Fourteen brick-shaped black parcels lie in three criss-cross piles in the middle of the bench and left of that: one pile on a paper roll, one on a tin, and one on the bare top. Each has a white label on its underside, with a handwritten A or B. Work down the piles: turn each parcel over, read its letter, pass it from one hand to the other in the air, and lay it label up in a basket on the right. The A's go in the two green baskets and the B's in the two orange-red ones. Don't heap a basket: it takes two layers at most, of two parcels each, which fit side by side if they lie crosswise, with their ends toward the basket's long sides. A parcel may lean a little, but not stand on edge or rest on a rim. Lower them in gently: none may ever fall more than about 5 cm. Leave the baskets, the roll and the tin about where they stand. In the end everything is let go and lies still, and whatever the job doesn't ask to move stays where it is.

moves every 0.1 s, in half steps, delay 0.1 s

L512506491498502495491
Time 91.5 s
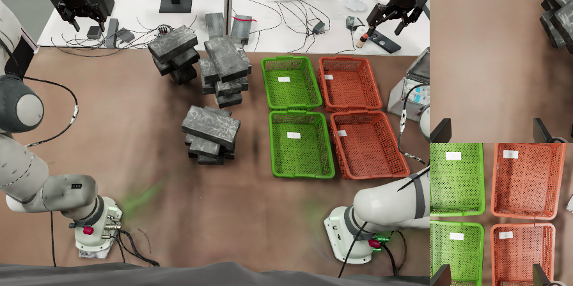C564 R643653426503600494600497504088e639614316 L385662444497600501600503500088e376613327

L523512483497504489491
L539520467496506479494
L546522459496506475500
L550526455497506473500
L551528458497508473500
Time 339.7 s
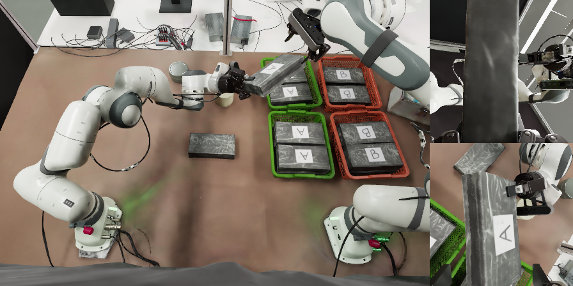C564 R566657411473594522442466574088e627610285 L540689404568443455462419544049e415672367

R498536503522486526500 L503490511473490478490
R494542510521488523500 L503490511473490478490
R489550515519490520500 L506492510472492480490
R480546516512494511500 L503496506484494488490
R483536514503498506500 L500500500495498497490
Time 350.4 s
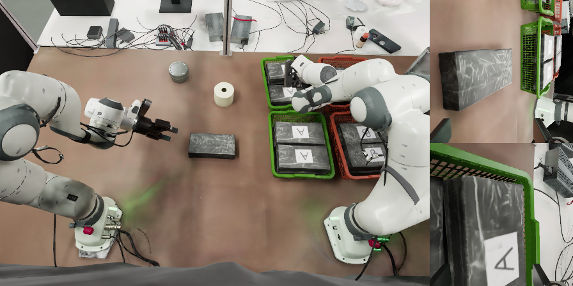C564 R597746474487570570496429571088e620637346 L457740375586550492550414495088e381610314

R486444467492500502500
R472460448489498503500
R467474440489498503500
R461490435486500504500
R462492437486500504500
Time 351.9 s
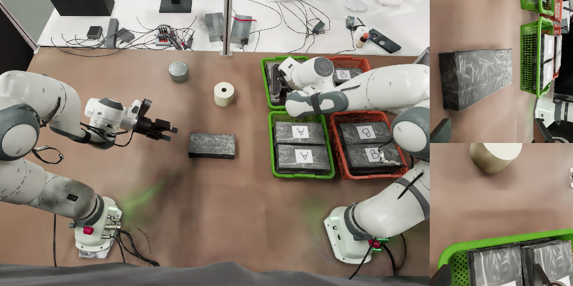C564 R570733433479588544502456590088e624617319 L457740375586550492550414495088e381610314

R464502437486498504500
R464500437485498503500
R462498437486500504500
R464498438486500504500
R463500436486500504500
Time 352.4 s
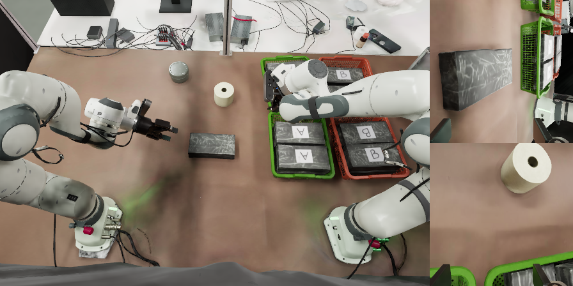C564 R559734418475591532503467594088e624614313 L457740375586550492550414495088e381610314

R463502436485500503500
R462500437486500504500
R462500437486500504500
R464500437486500504500
R464500437486498504500
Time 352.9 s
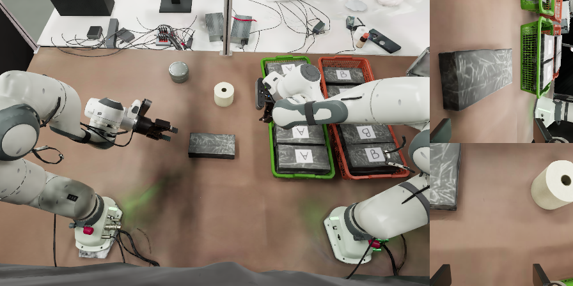C564 R549734402472594521504479598088e624613308 L457740375586550492550414495088e381610314

R464504438486498504500
R465510439486500504500
R466522442487500502500
R467530445487500502500
R472546452489500503500 L508508502
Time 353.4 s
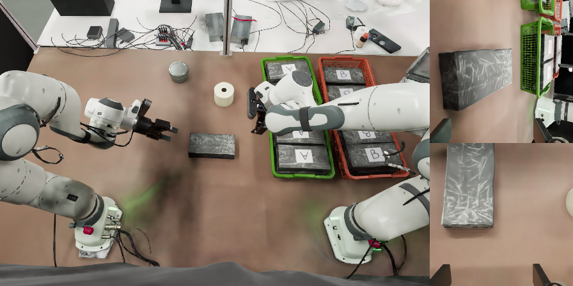C564 R539737387469595509504492600088e622613306 L457740375586550492550414495088e381610315

R476552461491500504500 L514516503500498500500
R483562470494500503500 L525532509
R484566475 L531540510502496501500
R490562485497500501500 L532540513
R494552490 L526532510503496499500
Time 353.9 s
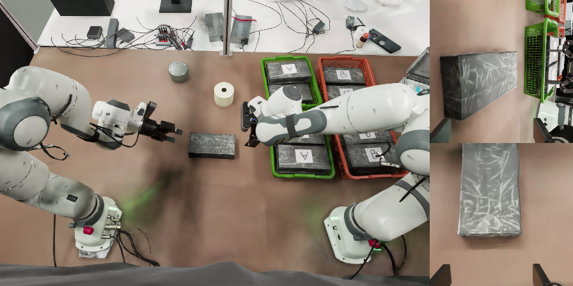C564 R534752378467594503505499600088e617616313 L461747376586551493551414496088e384612322

R497538494 L518522508
R497520496 L509512505
R498518495 L511510504
R497518496 L510510506500498500500
R498524495497498501500 L511516504
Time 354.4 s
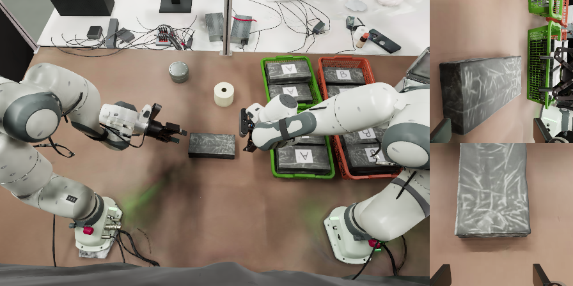C564 R533760377467594502505499600088e613619318 L465751378586550495550414497088e387614328

R497520496 L509512505
R498514499 L507508504
R497512496 L508508502
R498514495 L508510502500498500500
R499514497 L507510504
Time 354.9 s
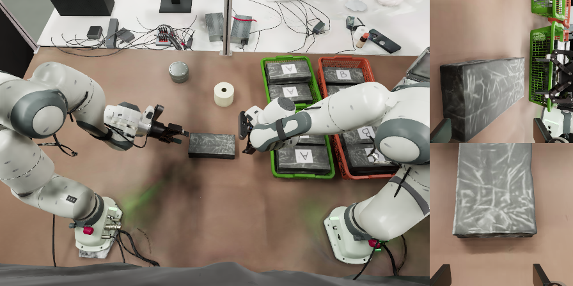C564 R532764376467594501505500600088e611621321 L467754378586550495550414497088e389616331

R499508497 L505506503
hold
hold
hold
hold
hold
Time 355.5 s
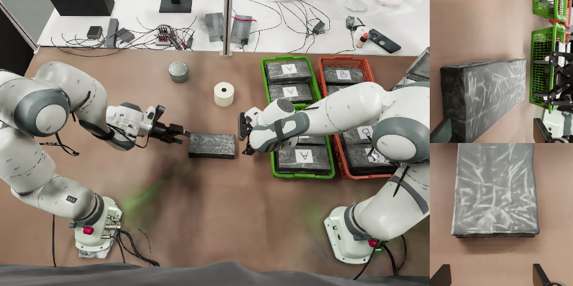C564 R532766376466594501504500600088e611622323 L468755379586550495550414498088e389617333

hold
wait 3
R496510500 L503508499
R491522500 L505518498
R483542502 L510534499
R478548502 L513538501
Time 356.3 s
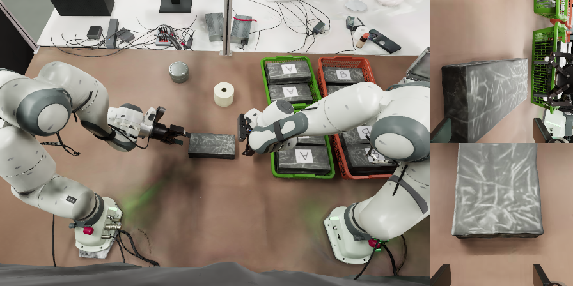C564 R531768375467594501504501600088e610624324 L469758378586551496550414498088e390618334

R480538503 L512530502
R480522503 L515516502
R477514503 L518508501
R478516502 L519510499
R485516503 L513510501
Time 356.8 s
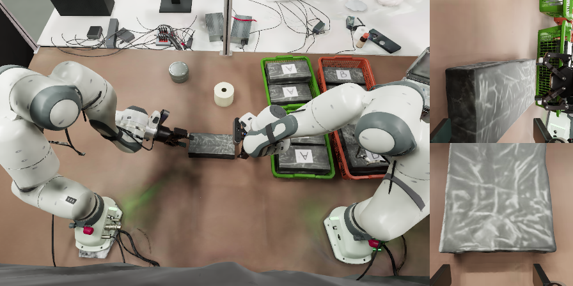C564 R526776375466594501504501600088e605629329 L472763378586550496550414497088e393621339

R486508504 L512506502
R484502505 L515500502
R483502502 L519500499
R485504503 L516502500
R489504503 L511502501
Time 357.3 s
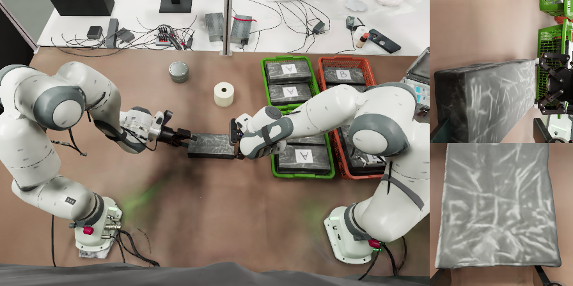C564 R523777375466594501504500600088e602631330 L475764378586551496551414497088e395622340

R487502502 L511502501
R487500502 L511502501
R487500502 L511502501
R487500502 L512500500
R487500502 L510500499
R487500502 L510500499
R487500502 L510500499
R487500502 L510500499
R483500502 L514500499
R478500502 L519500499
R480488507 L520488505
R482474513 L522474510
